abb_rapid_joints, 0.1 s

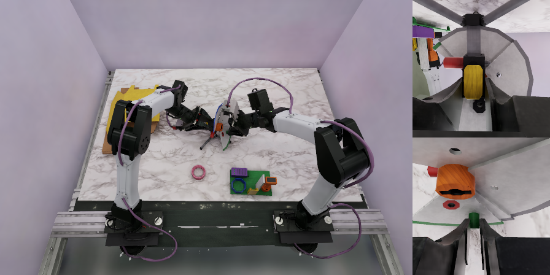R joints 24 102 61 -11 -35 -36, 346 -58 77, 21 73 -65, 96 -29 -1, 14. L joints -19 126 92 -51 52 -94, 356 21 102, -20 -76 -61, 96 -27 2, 26. Camera -107 49 848, 48 -1 -88, -1 -100 0
T_ROB_R: MoveAbsJ [24.4,102.2,61.3,-10.7,-35.3,-36.2], vmax, fine, tool0;
T_ROB_R: g_MoveTo 14.1;
T_ROB_L: MoveAbsJ [-19.1,126.3,92.1,-50.9,51.7,-94.2], vmax, fine, tool0;
T_ROB_L: g_MoveTo 26.0;

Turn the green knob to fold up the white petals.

T_ROB_R: MoveAbsJ [21.7,105.3,71.2,-20.7,-37.0,-38.2], vmax, fine, tool0;
T_ROB_R: g_MoveTo 0.0;
T_ROB_L: MoveAbsJ [-19.3,126.4,92.3,-51.3,51.8,-94.0], vmax, fine, tool0;
T_ROB_L: g_MoveTo 0.0;
